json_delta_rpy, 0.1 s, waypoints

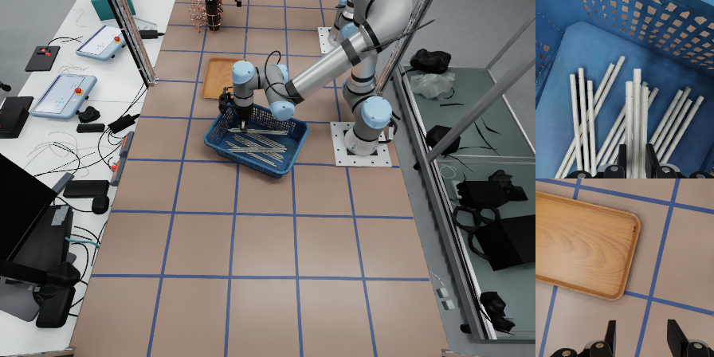R 574 -218 297, 11 10 -99, 22 -97 -8, 47. L 524 366 84, 0 0 -100, -3 -100 0, 19. Camera 459 1128 1024, -3 -48 -87, -100 0 4

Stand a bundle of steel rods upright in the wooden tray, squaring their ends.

{"right": {"position": {"x": 11.2, "y": 14.7, "z": -25.0}, "rotation": {"roll": 11.1, "pitch": -9.8, "yaw": 12.0}, "grip": 0.41}, "left": {"position": {"x": 6.0, "y": -51.6, "z": 95.8}, "rotation": {"roll": 0.8, "pitch": -10.3, "yaw": 1.4}, "grip": 0.00}}
